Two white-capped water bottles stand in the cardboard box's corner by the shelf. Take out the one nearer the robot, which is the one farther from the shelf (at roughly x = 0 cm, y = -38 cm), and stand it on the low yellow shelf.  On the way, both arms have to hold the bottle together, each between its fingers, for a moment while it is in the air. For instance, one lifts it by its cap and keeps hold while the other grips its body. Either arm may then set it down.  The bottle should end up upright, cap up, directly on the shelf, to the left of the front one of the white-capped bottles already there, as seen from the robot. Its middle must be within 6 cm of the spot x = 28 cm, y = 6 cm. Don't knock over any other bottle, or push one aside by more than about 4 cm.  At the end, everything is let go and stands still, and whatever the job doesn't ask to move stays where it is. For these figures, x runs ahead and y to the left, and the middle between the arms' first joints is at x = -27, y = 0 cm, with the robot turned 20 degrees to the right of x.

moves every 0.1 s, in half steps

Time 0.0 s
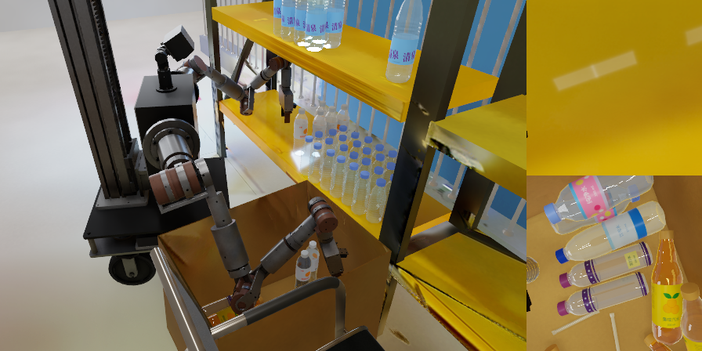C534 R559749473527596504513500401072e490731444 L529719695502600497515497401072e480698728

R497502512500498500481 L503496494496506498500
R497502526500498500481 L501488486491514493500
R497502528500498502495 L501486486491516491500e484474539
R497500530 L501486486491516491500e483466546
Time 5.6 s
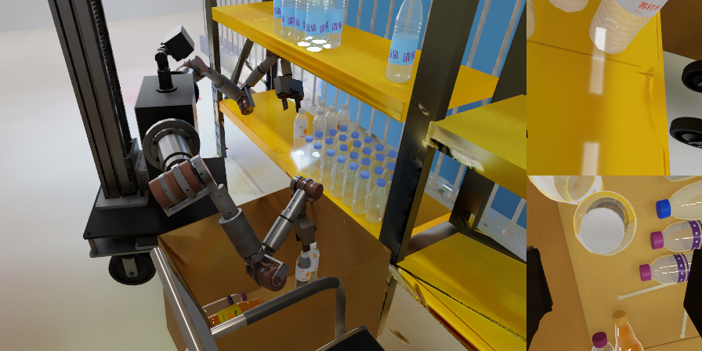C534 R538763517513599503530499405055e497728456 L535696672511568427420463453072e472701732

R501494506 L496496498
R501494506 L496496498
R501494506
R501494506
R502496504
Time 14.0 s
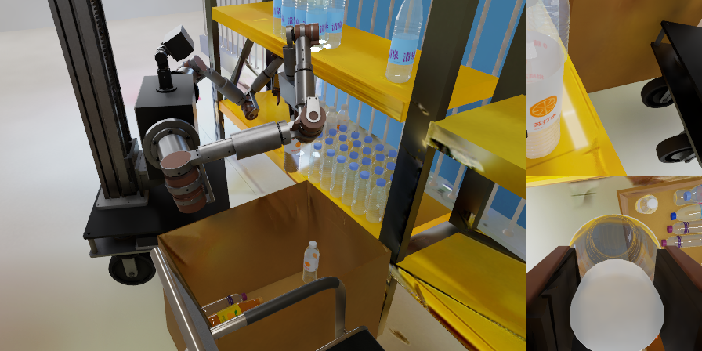C534 R528652555512599505536500407028e531628493 L526682653489541410403476500072e479705720

R492498521500490498490 L492488481490512495500
R492500523500490498490 L492488479490510495500
R491500525500490500490 L494488479493510493500
R491500525500490500490e490472501 L494490481493512493500
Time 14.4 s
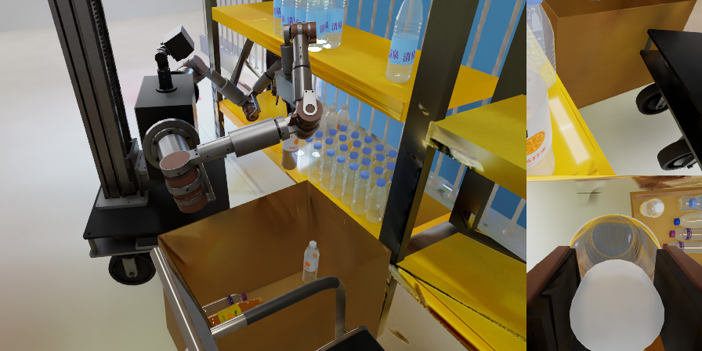C534 R527652560512599506543500410028e529625495 L525679649484536408402481510072e481706716

R490500523500490500490e488466497 L494490479492510495500
R492498519498492498490 L492490479492508497500
R492498523500490500490 L492490479494506497500
R491500525500490500490 L494490479496504498500
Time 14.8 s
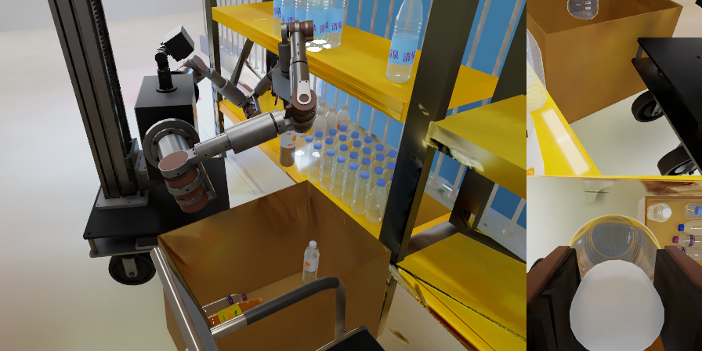C534 R525652565511599507550500413028e527621497 L523677644479532408403484516072e483706713

R492500523500490500490 L494490479498504498500
R489500525500490500490e489482509 L494492479498506498500
R489500525500490500490e487478509 L494492477496506498500
R492498521500490500490 L494492477496504498500
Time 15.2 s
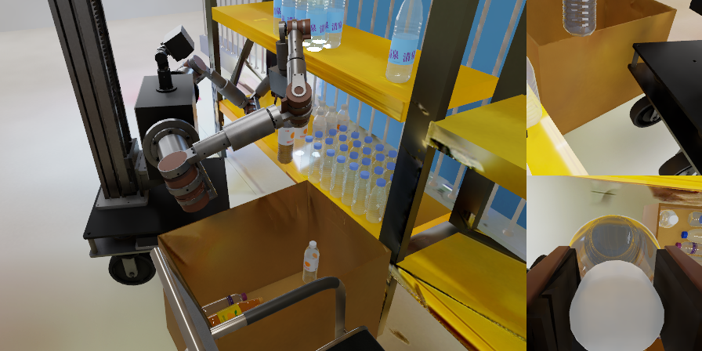C534 R523652571511599508557500418028e525618499 L522675640476530408403486520072e484706710

R492500523500490500490 L494494479496504498500
R489500525500490500490 L496494479496504498500
R489500525500490500490 L496494477496504498500
R492500523500490500490 L494494477496504498500
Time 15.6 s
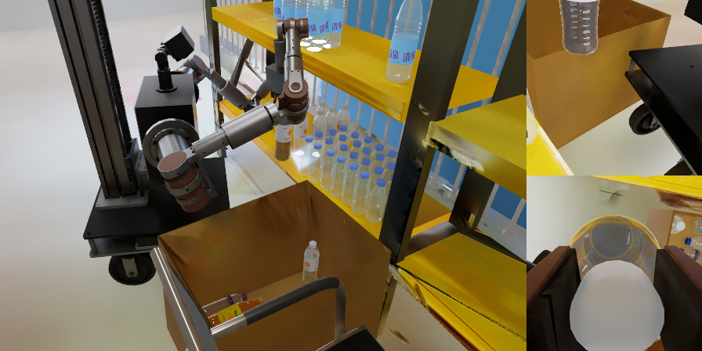C534 R521652576510599509563500422028e522618504 L521674635473528408404488524072e485707706

R490500523500490500490 L494494477496506498500
R489500525500490500490 L496494477496506498500
R489500525500490500490 L496494477498504498500
R489500525500490500490 L496496477498504498500
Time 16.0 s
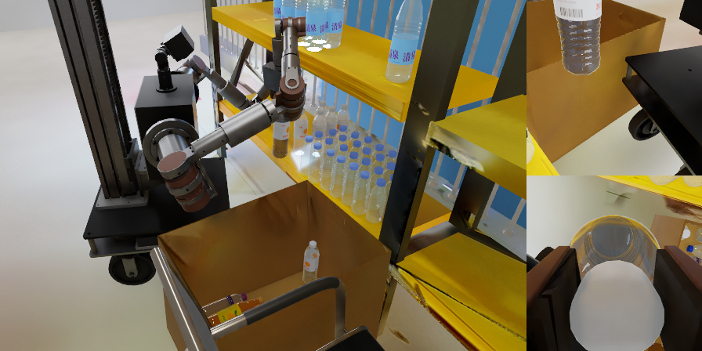C534 R519652581509599509569500428028e520617508 L520672630470526408404491528072e487707703

R489500525500490500490 L496496477496504498500
R492500523500492500490e484488514 L494496477496504498500
R492498523500490500490e484488514 L496498477496506498500
R492498523500490498490 L496498477496506498500
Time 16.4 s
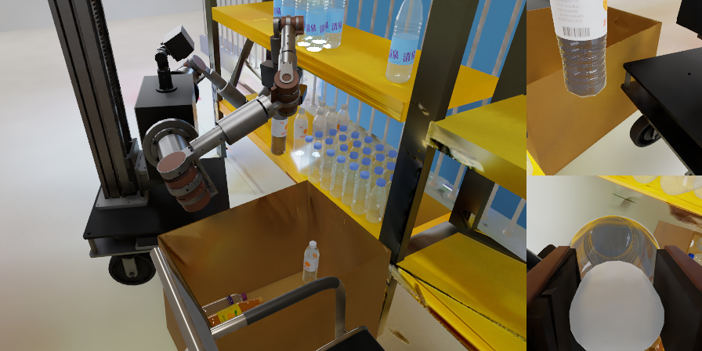C534 R517652586509599510574500433028e517615511 L519672625468524409405494532072e488708699

R492500515 L497498486
R493500511500496500490 L499498488
R494500515500492500490 L497498486498502498500
R494500515500494500490 L497500486
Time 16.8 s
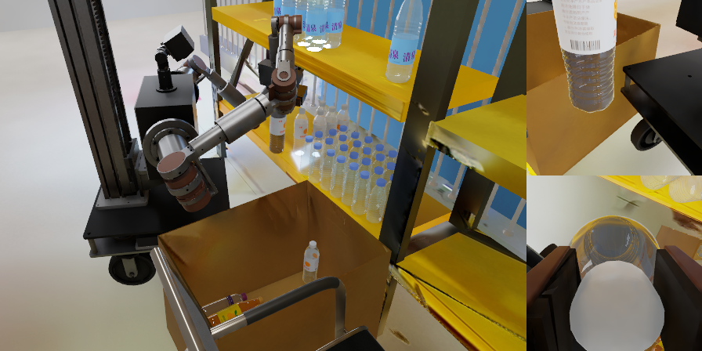C534 R516652590509599511577500436028e515615514 L518672622466523409406495533072e488708697

R495500514500496500490 L499500486498502498500
R495500514500494500490 L499498488498504498500
R495500514500494500490 L499498488
R495500512 L497500490498502500500
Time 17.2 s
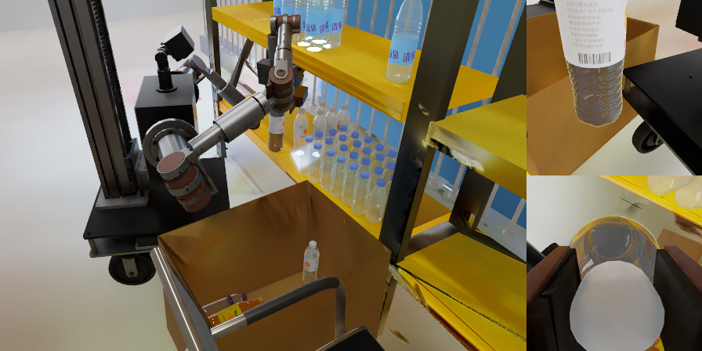C534 R515652592508599511579500439028e513615516 L518671619465523409406497535072e489708694

R495500510500496500490 L497500490
R497500510 L499500490498502500500
R497500510500496500490 L499500492
R495500508 L499500494
